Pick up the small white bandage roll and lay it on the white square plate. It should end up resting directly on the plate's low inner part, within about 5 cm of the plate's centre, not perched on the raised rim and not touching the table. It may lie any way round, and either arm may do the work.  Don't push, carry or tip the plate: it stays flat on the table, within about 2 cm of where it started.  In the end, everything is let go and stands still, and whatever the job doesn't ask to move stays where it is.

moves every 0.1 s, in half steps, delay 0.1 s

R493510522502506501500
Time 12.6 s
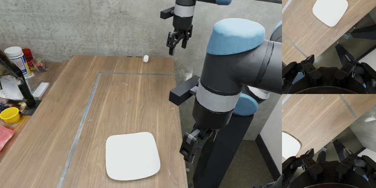C539 R537600450498600502569500573085 L532602323499600499573502569085

R486520544507512503500
R473536578511522504500
R469544596511528504500
R464556617513534503500
R462560626515536503500
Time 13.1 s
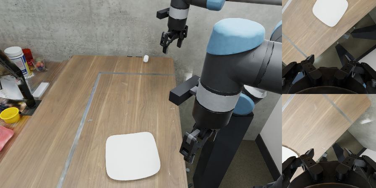C539 R531606464495599509578498562085 L532602323499600499573502569085

R461566630517536504500
R461566630515536505500
R462568628515538505500
R462568628515538505500
R464568628515538505500
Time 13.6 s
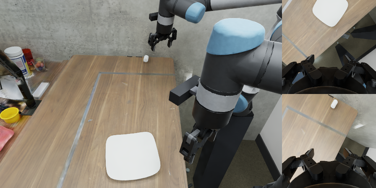C539 R522619493496597524593495537085 L532602323499600499573502569085

R464570628515536505500
R466570627515538505500
R464570628515538505500
R466570627515538505500
R466572627515536505500
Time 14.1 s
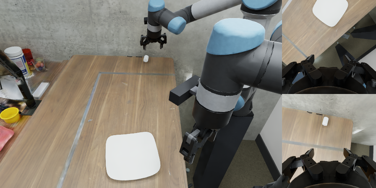C539 R513634523500593537600497508085 L532602323499600499573502569085

R470576624515532505500
R469580622513528503500
R474580607507518503500
R481578593502508500500
R491564566
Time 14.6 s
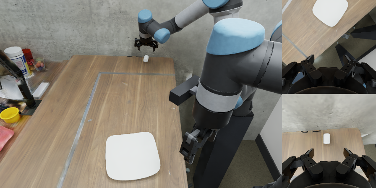C539 R506650549506589545599500487085 L532602323499600499573502569085

R497554546
R501532520
R502516508
R502504500
R502504500
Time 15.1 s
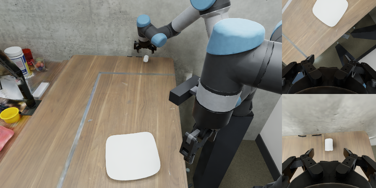C539 R505658557506589545599500487085 L532602323499600499573502569085

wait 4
R502522510
R503540520
R505554528
R502552526500498500500
R501542522
R500534518
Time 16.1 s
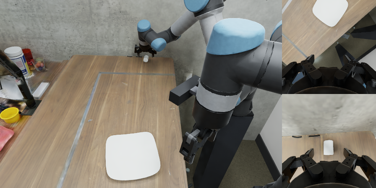C539 R505668561506589545599499487085 L532602323499600499573502569085

R501518512
R500512508
R499504504500500502460
R499502504500500502460
R499500502500500502460
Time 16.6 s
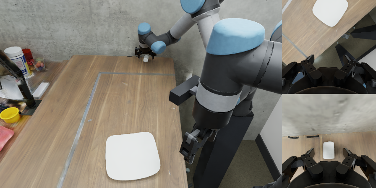C539 R506672564506589545599500488067 L532602323499600499573502569085

R500500500500500500460
R500500500502500500460
R500500500500500500460
R500500500500500500474
R500500498500500500474
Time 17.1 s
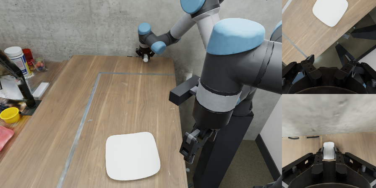C539 R506672564506589545599500487026 L532602323499600499573502569085

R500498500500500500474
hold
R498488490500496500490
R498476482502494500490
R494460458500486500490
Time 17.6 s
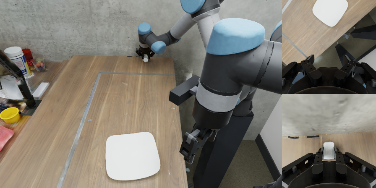C539 R506671563505589545599500489026 L532602323499600499573502569085

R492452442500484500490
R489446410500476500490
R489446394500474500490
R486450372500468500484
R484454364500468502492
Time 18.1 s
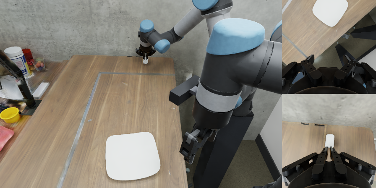C539 R503660543497589545600499507001 L532602323499600499573502569085

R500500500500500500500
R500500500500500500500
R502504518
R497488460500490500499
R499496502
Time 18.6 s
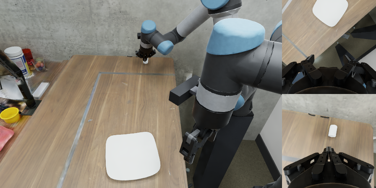C539 R503659536495589544599499512001 L532602323499600499573502569085

hold
hold
R500496518496504501540
R502494536492510500540
R504500561486516501540
R507508572484518500540
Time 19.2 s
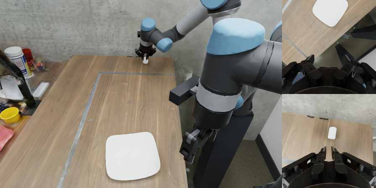C539 R503658540496591542600500509022 L532602323499600499573502569085

R508528576480520501540
R507540572480522501540
R505552556484518500531
R504554544490512500519
R503550528496504499507
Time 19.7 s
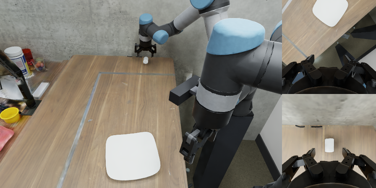C539 R504665555501596529600500494081 L532602323499600499573502569085

R501542520
R500526510
R502518508
R501508504500500500460
R501508504500500500460
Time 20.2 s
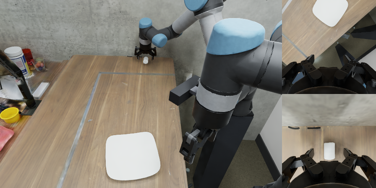C539 R505672558502596528600500493083 L532602323499600499573502569085

R500504502500500500460
R500504502500500500460
R500502500500500500460
R500502500500500500460
R500502500500500500474
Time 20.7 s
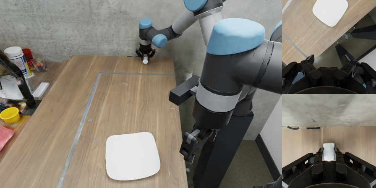C539 R505672559502596528600500493026 L532602323499600499573502569085

R500502500500500500474
R500500500500500500474
hold
R499490496
R501478494500496500490
R500460482500490500490
R497446470500486500490
R492436442500484500490
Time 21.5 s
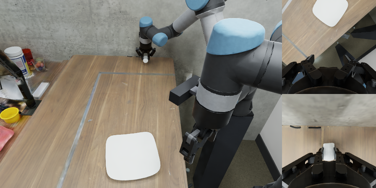C539 R505669557501596528600500497026 L532602323499600499573502569085

R492432422500480500490
R489436394500476502490
R487442378500472502490
R486452364500472502490
R488458361500470500490
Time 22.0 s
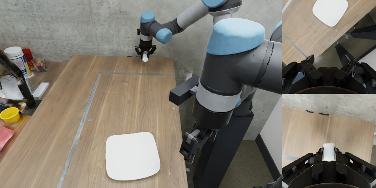C539 R502655533495596527599500516026 L532602323499600499573502569085

R487466359500472500490
R487470357500470500490
R486474355502472500490
R487476357502470500490
R487480357500472500490
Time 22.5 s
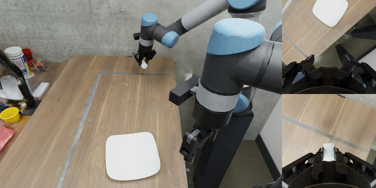C539 R499650505490596526593500536026 L532602323499600499573502569085

R489482357500470502490
R488486355500472502490
R489488357500470500490
R487492357500472500490
R489492359500472500490
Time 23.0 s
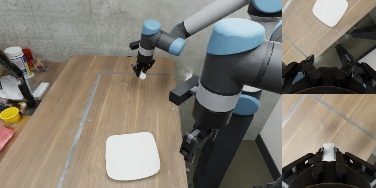C539 R496647473485596523583500556026 L532602323499600499573502569085

R489496357500472502490
R489496357500472500490
R489498357500470500490
R489500357500472500490
R489504357500470502490
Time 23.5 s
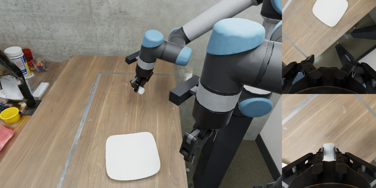C539 R493647441480596518568500573026 L532602323499600499573502569085

R487506357500472502490
R485510358502472500490
R485512358502472500490
R485518360500472500490
R487520359500470502490
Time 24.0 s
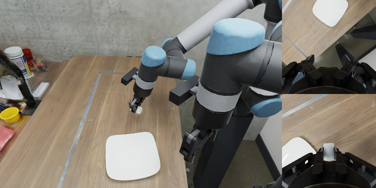C539 R490649408476596514550500587026 L532602323499600499573502569085

R486528362500472500490
R486532362500472500490
R487544378500474500490
R491548391500476502490
R495556425500482502490
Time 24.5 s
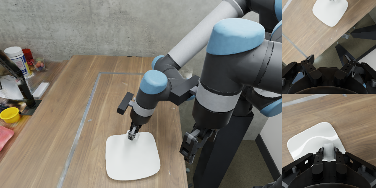C539 R488657379474596509530500595026 L532602323499600499573502569085

R493558446500486500490
R496550474500492500490
R498542484
R501526496
R501520498
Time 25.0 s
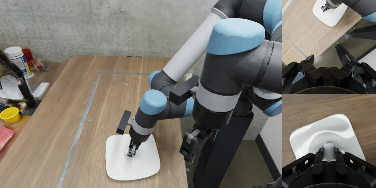C539 R487669370473596507523500597026 L532602323499600499573502569085

R502508500
hold
hold
hold
R502500500500500500540
